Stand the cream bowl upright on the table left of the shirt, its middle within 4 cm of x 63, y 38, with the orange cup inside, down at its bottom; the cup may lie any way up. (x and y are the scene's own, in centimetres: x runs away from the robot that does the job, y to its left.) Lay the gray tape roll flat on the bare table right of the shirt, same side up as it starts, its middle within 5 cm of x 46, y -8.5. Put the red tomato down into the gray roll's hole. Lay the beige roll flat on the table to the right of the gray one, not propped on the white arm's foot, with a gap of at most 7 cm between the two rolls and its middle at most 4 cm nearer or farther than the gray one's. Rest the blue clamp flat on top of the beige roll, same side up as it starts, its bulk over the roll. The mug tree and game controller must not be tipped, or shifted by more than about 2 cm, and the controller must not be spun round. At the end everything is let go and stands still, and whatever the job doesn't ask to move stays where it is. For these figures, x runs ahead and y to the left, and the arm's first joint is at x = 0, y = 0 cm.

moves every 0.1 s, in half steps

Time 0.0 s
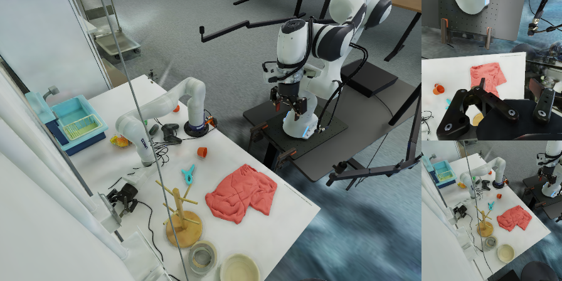C549 R574661421519598492563482425088e649589508

R490516482498504500500
R479532461496506499500
R469548441494510499493
R466558426493512496493
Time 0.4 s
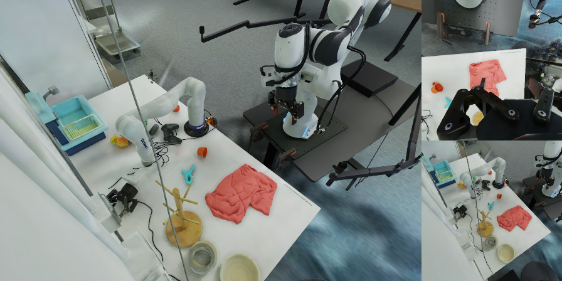C549 R571665416518598489562481424084e647587506

R464562419493514496495
R473548435495512497500
R473546435495514497496
R471546433495514497500
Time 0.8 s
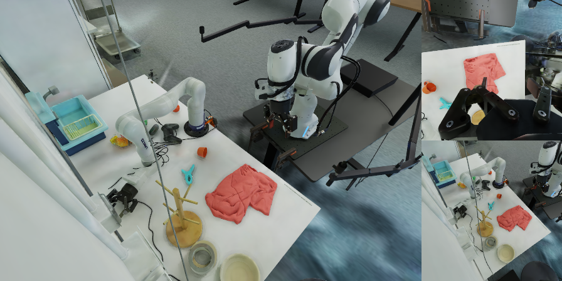C549 R567673408518597486558478421079e640584499

R467550424493516496495
R473540435495512497500
R469542430495512497500
R464542425495514497500
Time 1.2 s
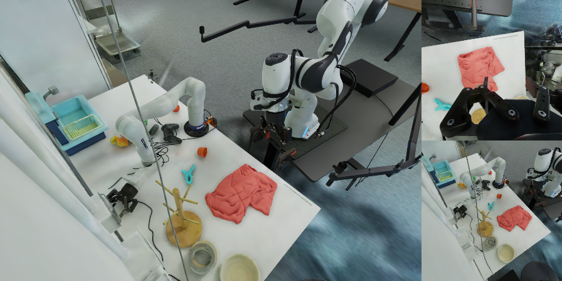C549 R563681400517597482553475419077e633581493

R460546416493516496500
R468538428495512497500
R466542426495512497492
R463544421493514496492
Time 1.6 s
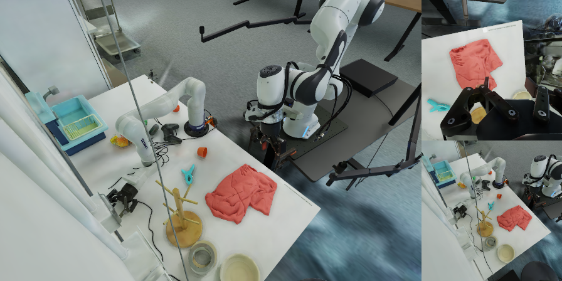C549 R558688391517596478549473417071e625580485

R461548414491516496494
R466540428493514496500
R464542425493512496495
R461544421493514496495
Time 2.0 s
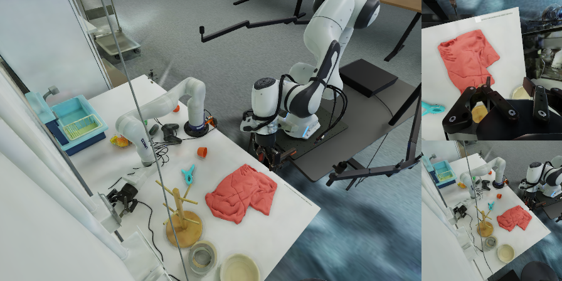C549 R554695383516595474544469416066e617580477

R459548414493514496495
R464542425495512497500
R465544423493514496500
R462546419493514496500
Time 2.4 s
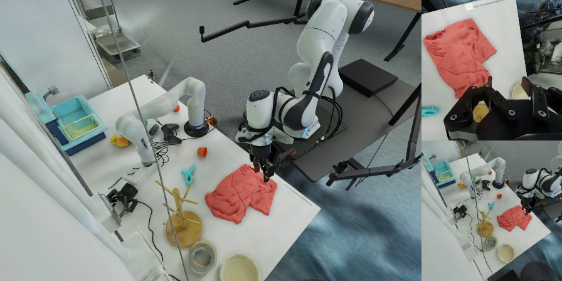C549 R549702374515594471540467414063e609582469

R459550414491516496500
R464542425493512496500
R463546423493514496492
R460548418493514496492
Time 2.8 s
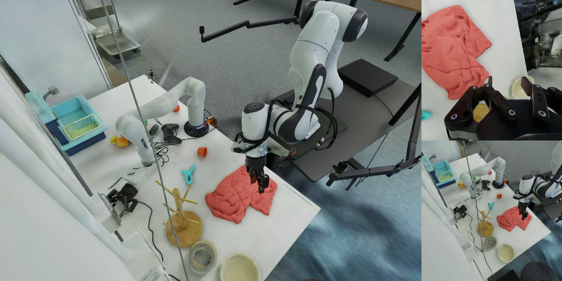C549 R545709365514593467535464413058e602586461

R457550411491516496494
R463542423493514496500
R461546422491514496496
R459548420490514498500
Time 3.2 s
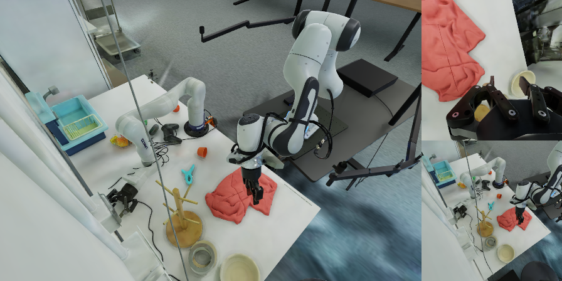C549 R540716356513592464530461413053e595591453

R455552413490514498500
R462544425492512498500
R461546421491512496495
R458548418491514496495
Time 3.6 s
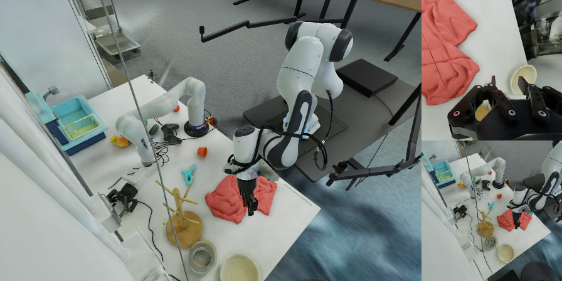C549 R536724348512591460526459413048e589597446

R453550411488516498500
R458542424490514498500
R459546422490514498500
R461544422490514498500
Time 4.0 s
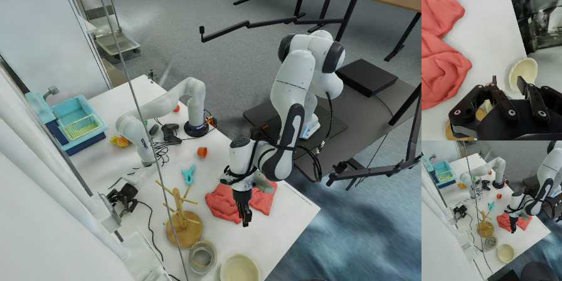C549 R531731339510590457521456413046e583604439

R461542422490514498500
R464538427492514498500
R469530441492512498500
R472524447492510498493
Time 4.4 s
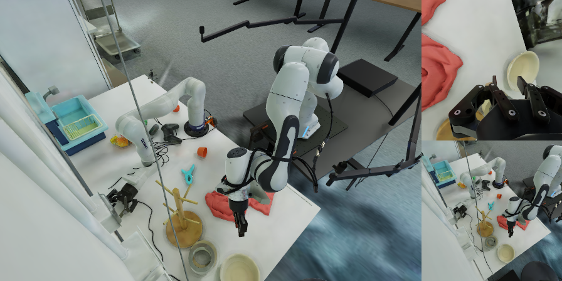C549 R527737332509589454517454413045e580611434

R475518454492510498493
R478512459494510499495
R481510461494508499500
R483508464494508499500
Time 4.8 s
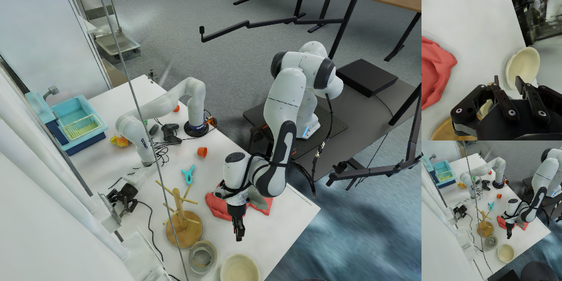C549 R526739329508588453515452414039e578615432

R483508466494508499500
R482508468494508499500
R484508470496508499500
R487504475496506499500
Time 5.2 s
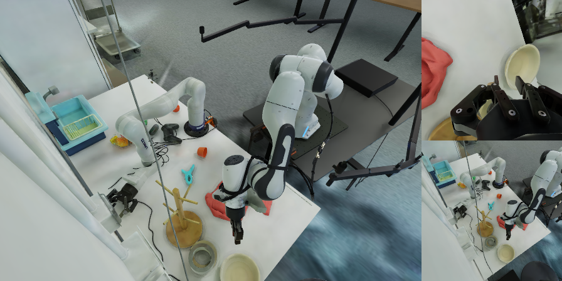C549 R524741326508587452514451414039e577617431

R490502478496506499500
R491498482496504499500
R491496484
R491496486
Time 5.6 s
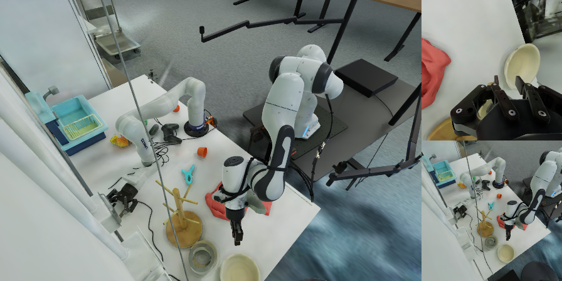C549 R524741326508587452514451414039e577618430

R493496486
R494498489
R496500491
R497500495
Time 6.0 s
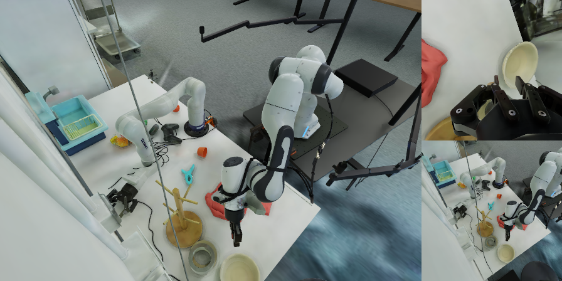C549 R523741324507587451513450414039e577619430

hold
hold
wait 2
R504514491
R506530483
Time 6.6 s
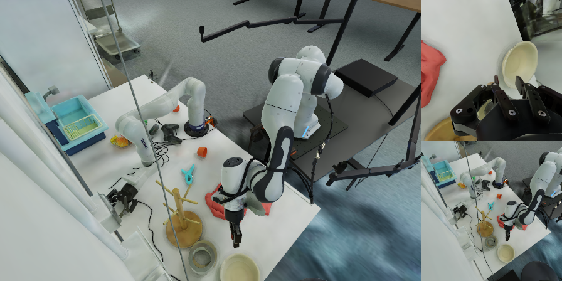C549 R523741323507586450512450414039e576620429

R508550471
R507560465
R506560462
R501552465
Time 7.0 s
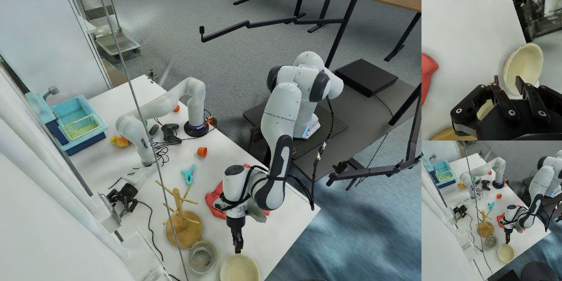C549 R525749320508586450512450414039e575626426

R498542469
R495534474
R494524480
R493520484
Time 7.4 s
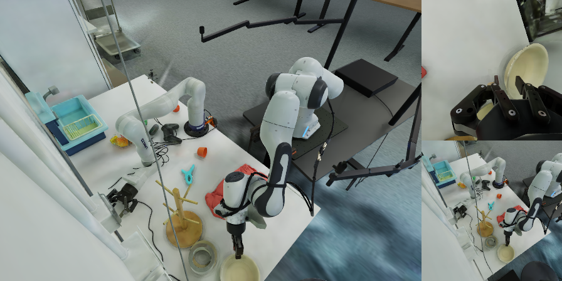C549 R526754316508586450511449415039e575631424

R495518487
R494518489
R496520489
R496520489
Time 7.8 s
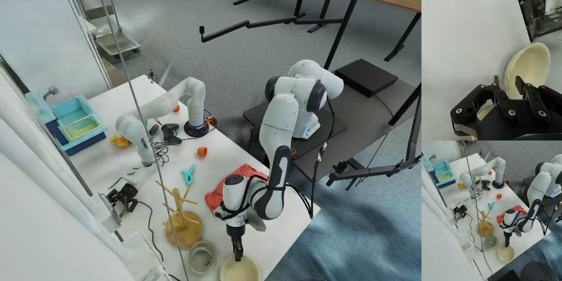C549 R525756315508586449511449415039e575634422

R498514491
R497510495
R496504497
R494502499
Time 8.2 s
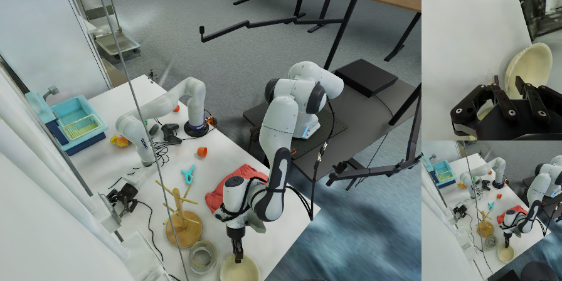C549 R526758314508586449511449415039e575635422

R496502501
R496502501
R497504504
R497504504
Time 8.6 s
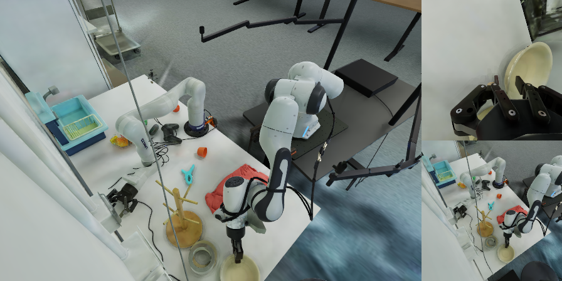C549 R525758314507586450512449415039e575636422

R498502502
hold
hold
hold
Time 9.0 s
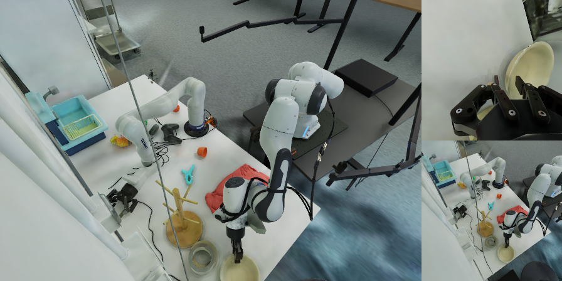C549 R525758314507587450512450414039e575636421

hold
hold
R502500502500500498460
R502500502500500498460
R502500502500500498464
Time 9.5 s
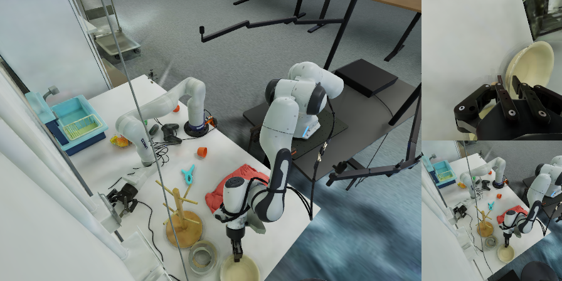C549 R525758314507587450512450414022e575636421

R502500500500500498474
R502500500500500500484
R502500500500500500493
R502500500500500500493
R502500500500500500493
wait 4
R502478502
R503454505
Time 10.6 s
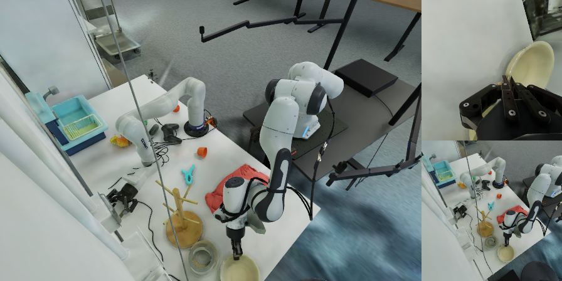C549 R525758314507587450512450414007e575635422

R515440528
R528430553
R537434569
R545446589
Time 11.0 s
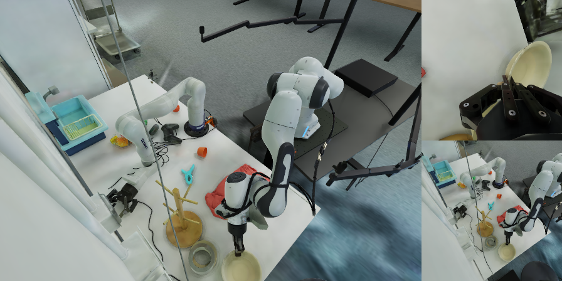C549 R527752317507587451512450414007e576629424

R553458601
R557468608
R545474587
R541484580
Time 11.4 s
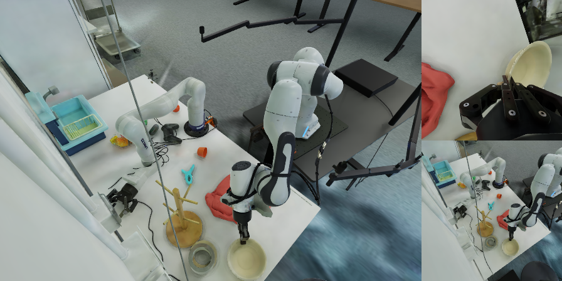C549 R533751328508587451510450414007e575621430

R536490571
R533496566
R528494555
R518498541
